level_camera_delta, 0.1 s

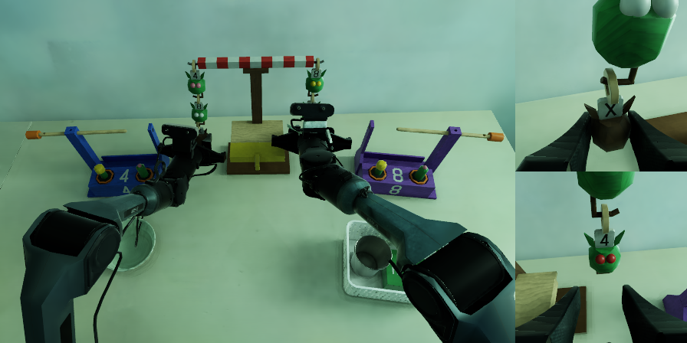R 105 583 507, 4 50 86, 100 1 -6, 43. L -156 663 556, 18 33 93, 98 0 -19, 37. Camera 766, -1 83 56, 100 2 0

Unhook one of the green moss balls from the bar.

R500500500500500500501 L499495499501500500491
